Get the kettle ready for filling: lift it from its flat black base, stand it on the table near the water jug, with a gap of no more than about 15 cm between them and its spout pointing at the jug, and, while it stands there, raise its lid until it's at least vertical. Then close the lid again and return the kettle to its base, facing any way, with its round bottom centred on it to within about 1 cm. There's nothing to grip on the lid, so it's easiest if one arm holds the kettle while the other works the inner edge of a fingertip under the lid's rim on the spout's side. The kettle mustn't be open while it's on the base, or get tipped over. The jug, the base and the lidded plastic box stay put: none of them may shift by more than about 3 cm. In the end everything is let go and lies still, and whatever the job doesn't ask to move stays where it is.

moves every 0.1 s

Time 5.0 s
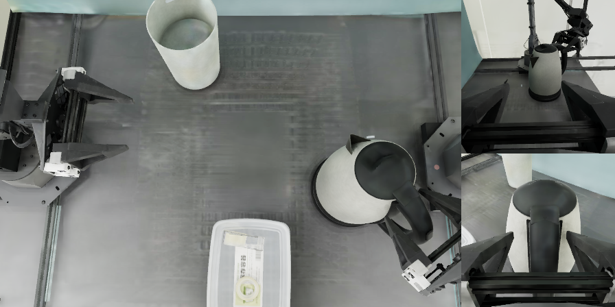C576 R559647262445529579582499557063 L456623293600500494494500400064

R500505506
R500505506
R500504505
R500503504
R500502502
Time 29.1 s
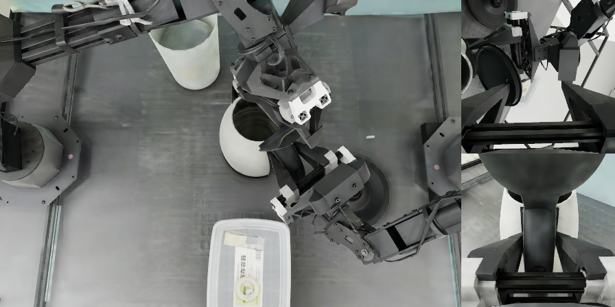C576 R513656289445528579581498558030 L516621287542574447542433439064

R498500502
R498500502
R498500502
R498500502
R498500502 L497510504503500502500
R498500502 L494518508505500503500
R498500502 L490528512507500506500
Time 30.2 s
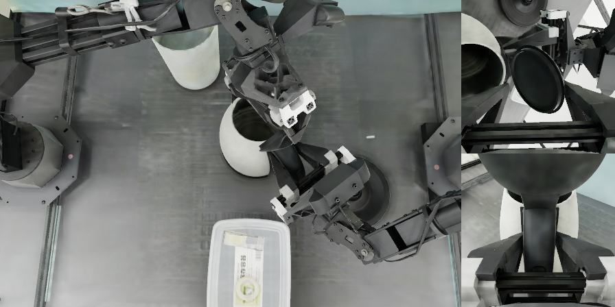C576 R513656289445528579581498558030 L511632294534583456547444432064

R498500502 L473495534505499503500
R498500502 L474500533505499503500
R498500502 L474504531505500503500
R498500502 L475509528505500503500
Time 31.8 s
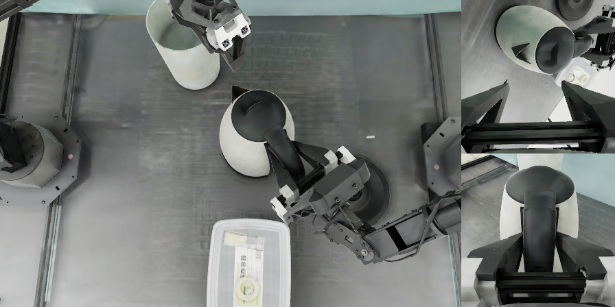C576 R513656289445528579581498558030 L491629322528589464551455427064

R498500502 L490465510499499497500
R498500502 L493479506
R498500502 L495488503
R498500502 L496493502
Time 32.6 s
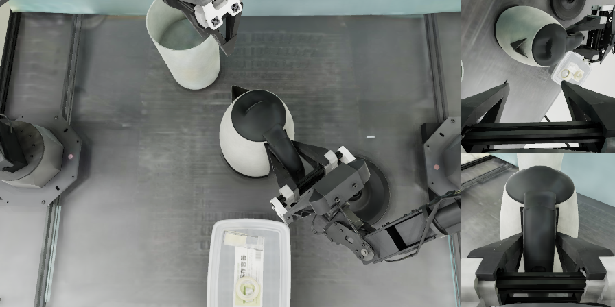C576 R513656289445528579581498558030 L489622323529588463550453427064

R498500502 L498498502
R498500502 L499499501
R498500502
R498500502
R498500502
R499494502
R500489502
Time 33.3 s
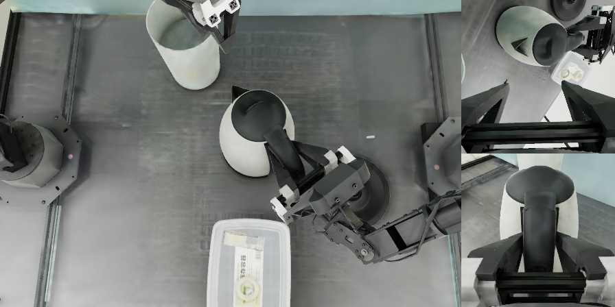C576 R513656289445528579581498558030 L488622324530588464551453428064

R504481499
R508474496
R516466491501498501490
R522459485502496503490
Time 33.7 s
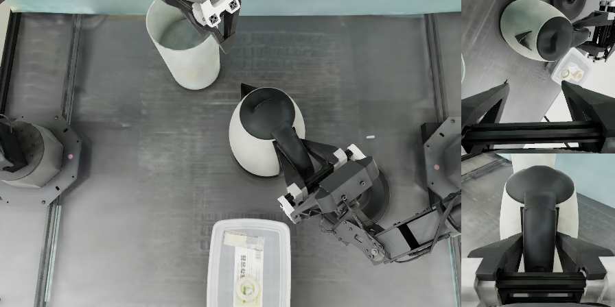C576 R517653288447532579582495557030 L488622324530588464551453428064

R532454478502495504490
R540453475502495504490
R546455473501495504490
R549458473501495504490
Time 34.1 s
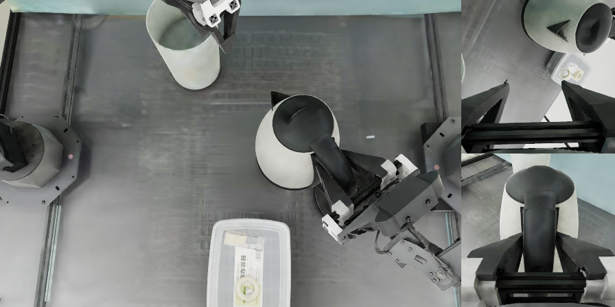C576 R532641279444531577580495560030 L488622324530588464551453428064

R551463473501495504490
R552466473502495504490
R550471474502496504490
R547476476502496503490
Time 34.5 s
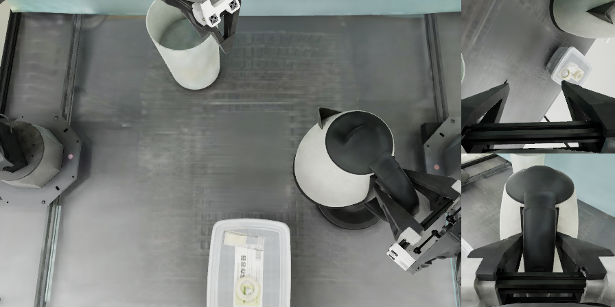C576 R548634271441531574577495563030 L488622324530588464551453428064

R540483480501497503490
R533488483501497504490
R523495487500498504490
R516500490500498504490
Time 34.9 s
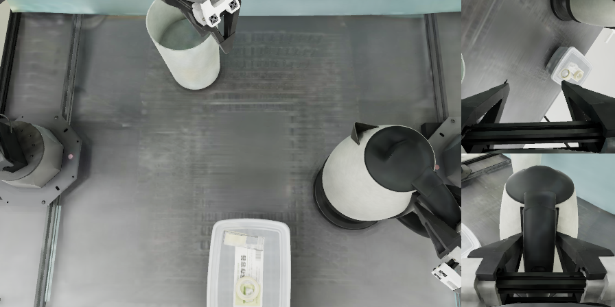C576 R562633264439531573575495565030 L488622324530588464551453428064

R509504493501498503490
R504506496502498503490
R500501497502499503490
R498497497502499503490
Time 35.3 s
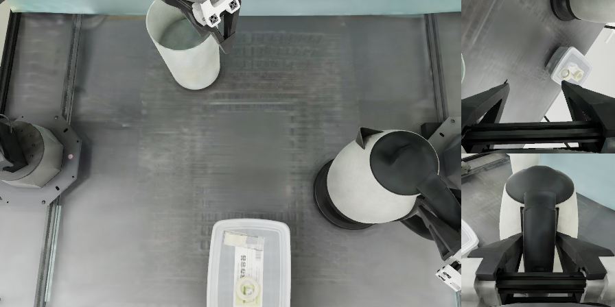C576 R564636263439531573575495565030 L488622324530588464551453428064

R498494496502498503490
R497494497502498503490
R497494497501498503490
R498493497501498503490
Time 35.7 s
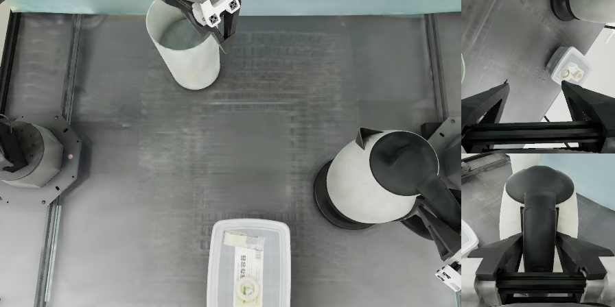C576 R564636263438530573575495566030 L488622324530588464551453428064

R498494497501499503490
R499495498
R499497499
R499498499
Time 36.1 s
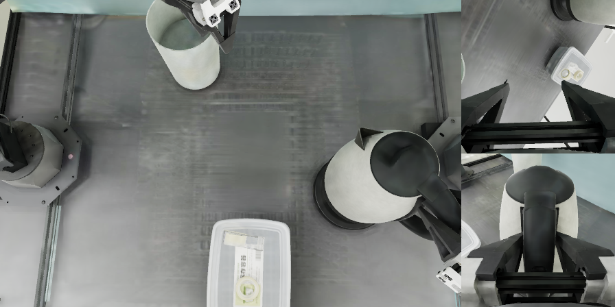C576 R564635263437528573575496566030 L488622324530588464551453428064

R500499499
R500499499
hold
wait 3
R500514499
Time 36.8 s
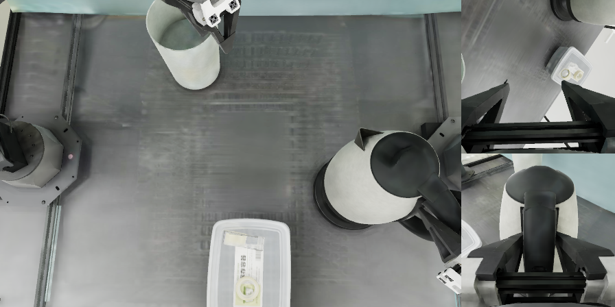C576 R564635262437528572575497566030 L488622324530588464551453428064

R500528498
R501534499
R502531502
R502525503
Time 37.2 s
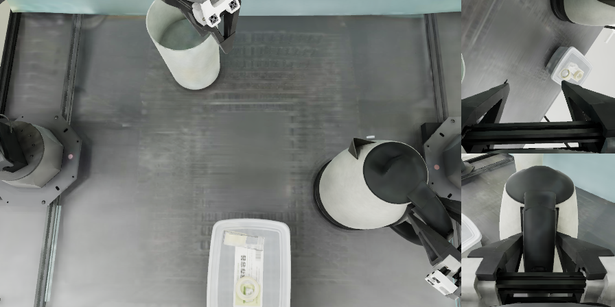C576 R563644261437528572575499566030 L488622324530588464551453428064

R502521503
R502517504
R502514504
R502512504
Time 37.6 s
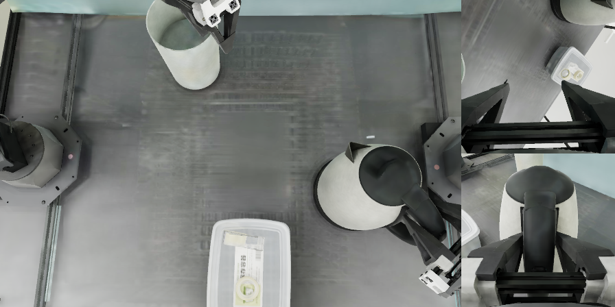C576 R563648261437528572575499566030 L488622324530588464551453428064

R502510505
R502508505
R503505505
R503504505
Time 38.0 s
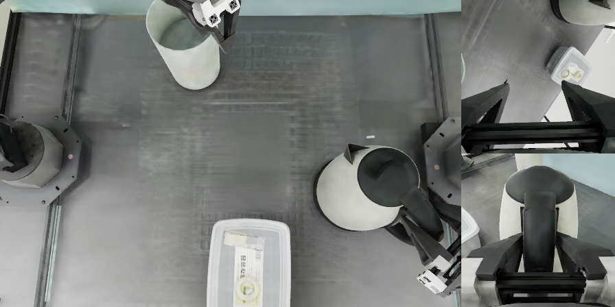C576 R563650261436528572575498567030 L488622324530588464551453428064

R503504505
R502504505
R501503504
R501502503
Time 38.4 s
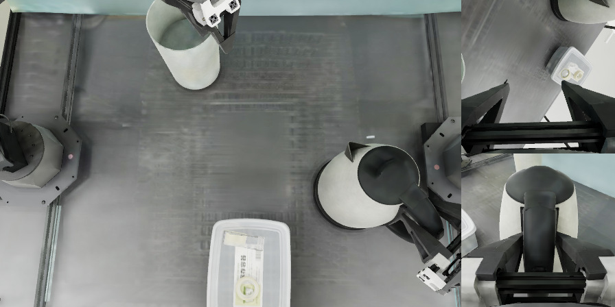C576 R564651262437528572575497566030 L488622324530588464551453428064

hold
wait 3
R500501500
R500503500
R500503500500500500525
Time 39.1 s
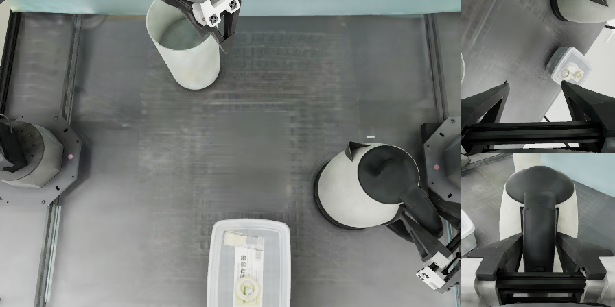C576 R564651262437528572575497566031 L488622324530588464551453428064

R500502500500500499525
R500501500500500499520
R501502500
R501502500
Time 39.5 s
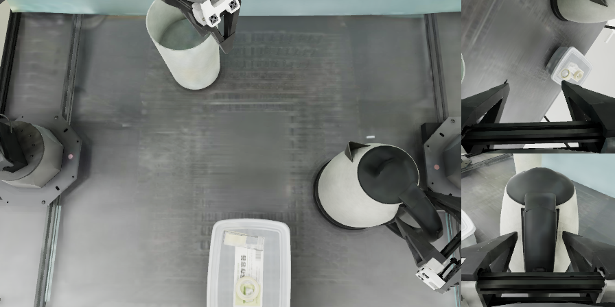C576 R564651262437527572575497566053 L488622324530588464551453428064

R501502500
R501502500
R502494499500500499510
R502485498500500500510
R504472495499500500506
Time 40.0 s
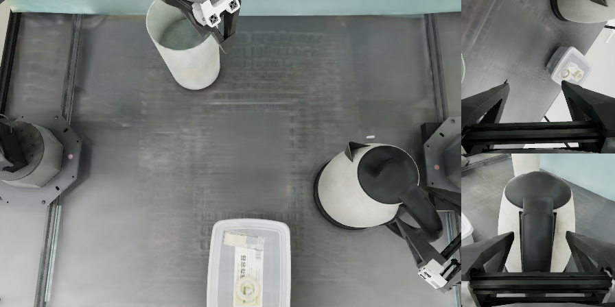C576 R564650263437527573575495566062 L488622324530588464551453428064

R505464491
R508460487
R510459486
R510466486
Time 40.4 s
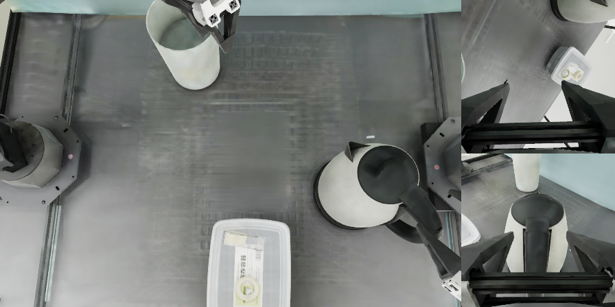C576 R567636259438528573575495566063 L488622324530588464551453428064

R509472488
R505483491
R502491494
R500495497
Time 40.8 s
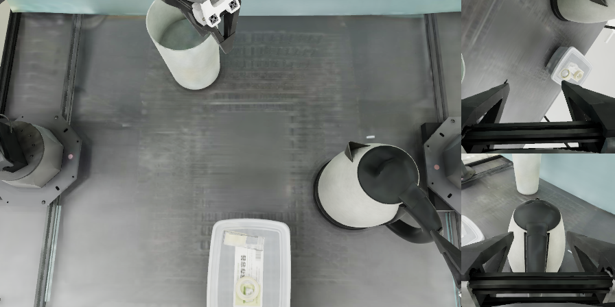C576 R569632257438528573575495566063 L488622324530588464551453428064

R500496497
R500497497
R500498497
R500498498
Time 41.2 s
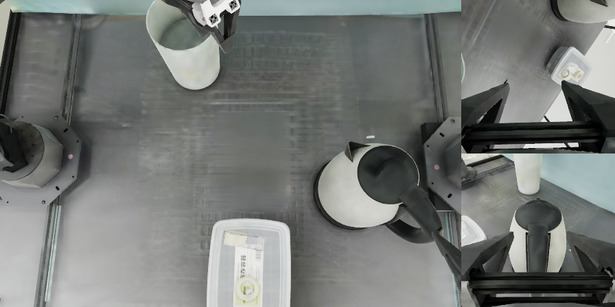C576 R569631256437528572575496566063 L488622324530588464551453428064

hold
hold
hold
hold
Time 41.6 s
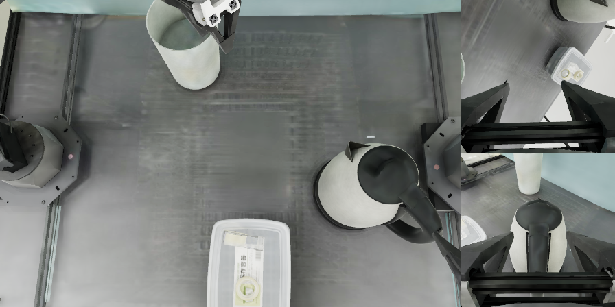C576 R569631256437528572575497566063 L488622324530588464551453428064

hold
hold
hold
hold
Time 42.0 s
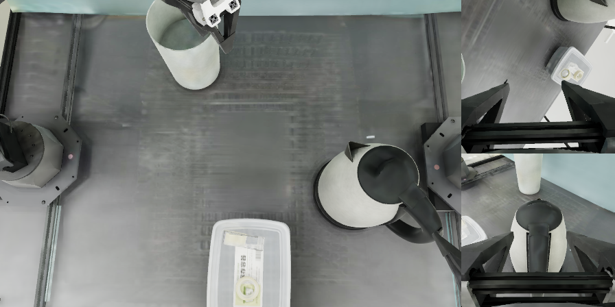C576 R569631256437528572575497566063 L488622324530588464551453428064

hold
hold
hold
hold
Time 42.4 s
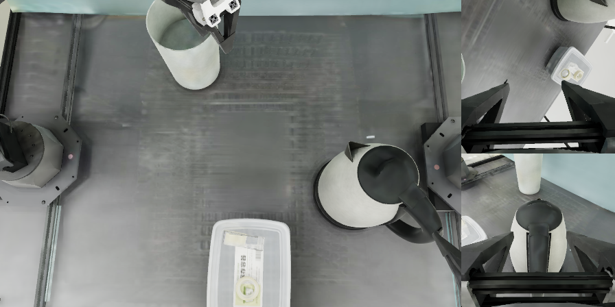C576 R569630256437528572575497566063 L488622324530588464551453428064

done
